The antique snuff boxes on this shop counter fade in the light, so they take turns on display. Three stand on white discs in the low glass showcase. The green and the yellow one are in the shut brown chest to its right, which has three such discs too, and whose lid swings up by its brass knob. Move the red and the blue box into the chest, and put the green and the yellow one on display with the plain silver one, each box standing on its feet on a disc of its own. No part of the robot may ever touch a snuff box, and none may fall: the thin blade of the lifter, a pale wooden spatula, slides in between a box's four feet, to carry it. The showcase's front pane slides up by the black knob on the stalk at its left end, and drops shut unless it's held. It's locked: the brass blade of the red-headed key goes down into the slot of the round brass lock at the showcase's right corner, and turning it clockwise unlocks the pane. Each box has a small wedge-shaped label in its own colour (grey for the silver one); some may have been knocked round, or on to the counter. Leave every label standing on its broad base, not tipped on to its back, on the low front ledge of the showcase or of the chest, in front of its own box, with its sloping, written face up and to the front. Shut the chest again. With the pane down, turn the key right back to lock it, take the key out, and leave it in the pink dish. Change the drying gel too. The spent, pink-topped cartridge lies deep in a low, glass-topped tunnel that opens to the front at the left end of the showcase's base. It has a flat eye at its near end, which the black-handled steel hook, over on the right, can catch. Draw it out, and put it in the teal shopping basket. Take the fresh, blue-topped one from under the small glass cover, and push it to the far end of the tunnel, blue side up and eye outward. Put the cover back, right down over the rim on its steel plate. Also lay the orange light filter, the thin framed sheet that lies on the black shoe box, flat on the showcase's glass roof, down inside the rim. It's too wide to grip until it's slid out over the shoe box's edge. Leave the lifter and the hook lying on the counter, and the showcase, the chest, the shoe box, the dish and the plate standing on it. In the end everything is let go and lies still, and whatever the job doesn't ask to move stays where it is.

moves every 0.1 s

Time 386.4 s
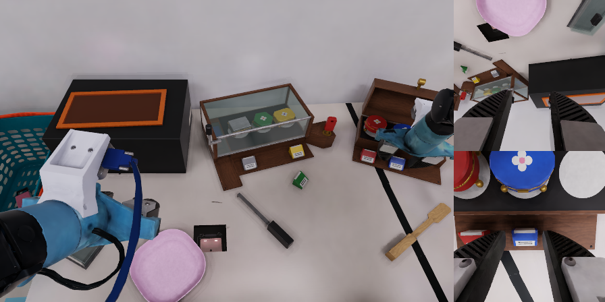C551 R604646359511595529593500464047 L461600305514577562402500522048

R459465487498477499500
R442478484496466499500
R432490481495460499500
R429500478493458499505
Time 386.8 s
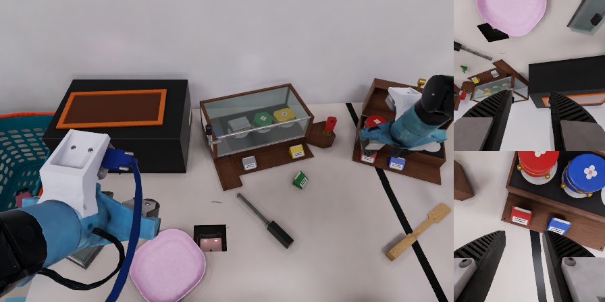C551 R586638357502595530600498500048 L461600305514577562402500522048

R429503477493457498505
R429502478494458498500
R430501478495458498500
R431500478494458499500
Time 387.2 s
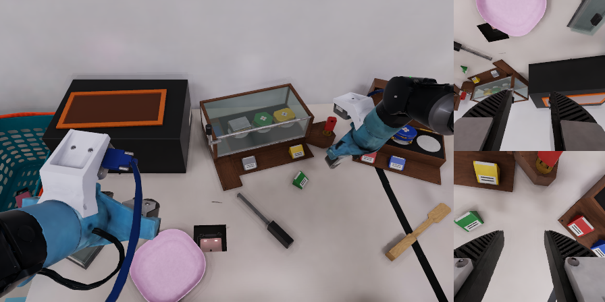C551 R563639352492597523589497546052 L461600305514577562402500522048

R433500478494459499500
R443499482495465499500
R453500486496471499500
R472501490497482499500
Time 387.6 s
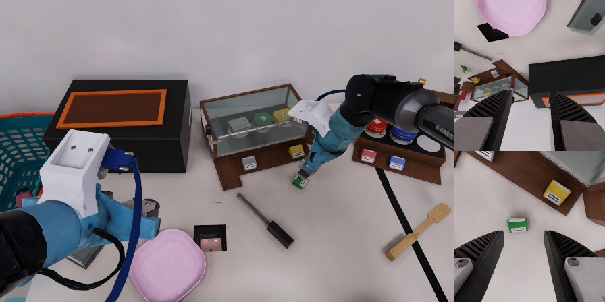C551 R545638347485598515565498576052 L461600305514577562402500522048

R487501493497491500500
R497501496498497500500
R499501497
R500501497
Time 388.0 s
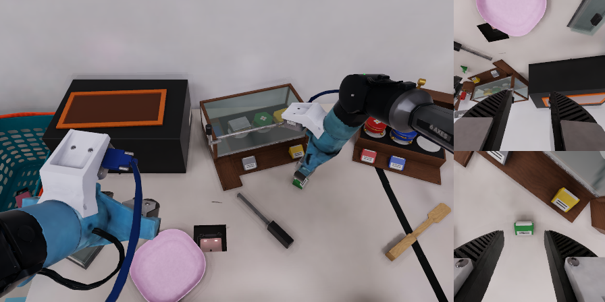C551 R543638347484598514561499579052 L461600305514577562402500522048

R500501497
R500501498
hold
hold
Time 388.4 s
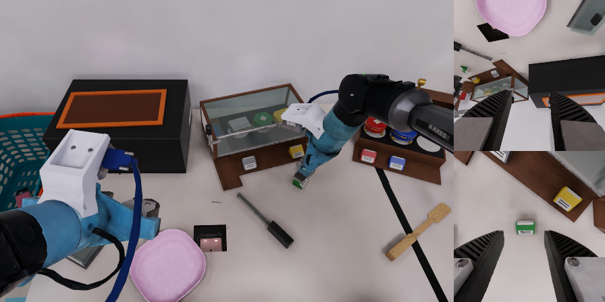C551 R543639346484598513561500579052 L461600305514577562402500522048

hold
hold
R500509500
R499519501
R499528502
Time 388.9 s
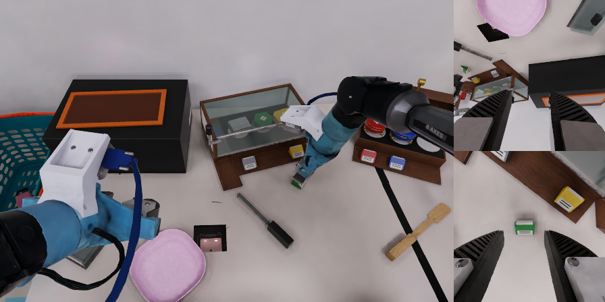C551 R543641346484598512561500579052 L461600305514577562402500522048

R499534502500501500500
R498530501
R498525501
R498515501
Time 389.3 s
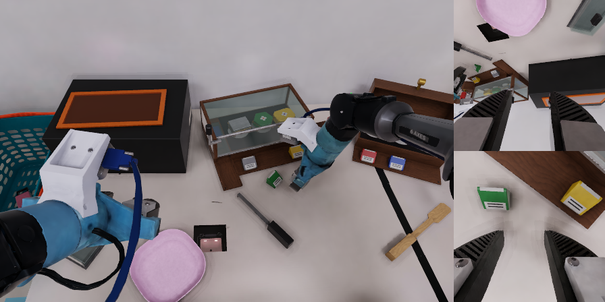C551 R542650347484598511562501579052 L461600305514577562402500522048

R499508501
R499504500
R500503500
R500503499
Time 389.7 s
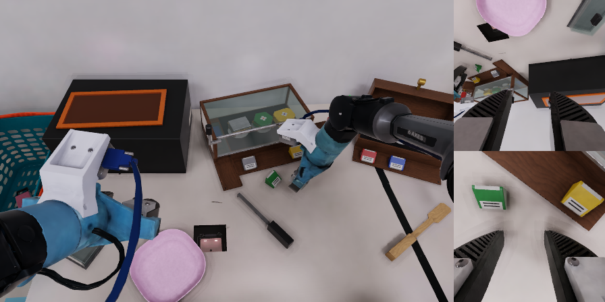C551 R542651347484598512562500579052 L461600305514577562402500522048

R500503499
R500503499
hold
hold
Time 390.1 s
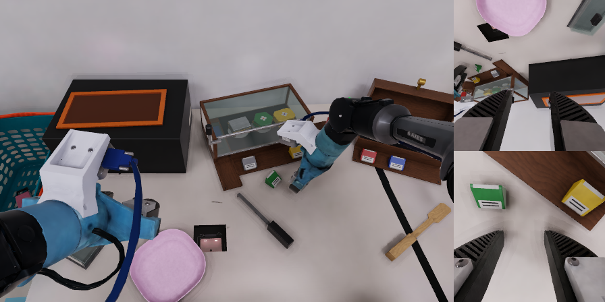C551 R543651347484598512562500578052 L461600305514577562402500522048

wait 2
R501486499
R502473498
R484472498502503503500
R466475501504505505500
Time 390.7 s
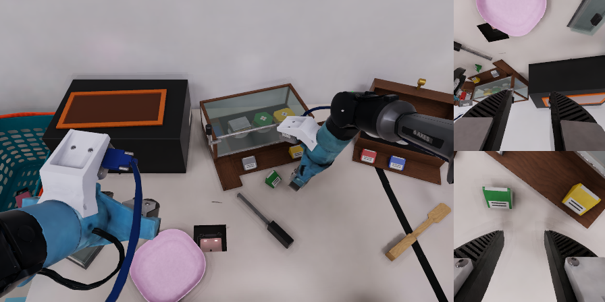C551 R540647346483598512562501578052 L461600305514577562402500522048

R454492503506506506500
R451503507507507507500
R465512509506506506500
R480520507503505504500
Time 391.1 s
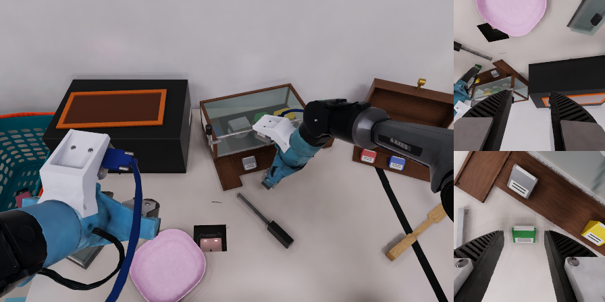C551 R526648348478596520566499576052 L461600305514577562402500522048

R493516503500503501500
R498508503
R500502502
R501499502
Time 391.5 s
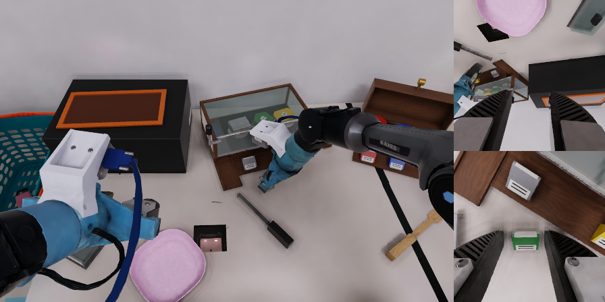C551 R525652348478596519567500574052 L461600305514577562402500522048

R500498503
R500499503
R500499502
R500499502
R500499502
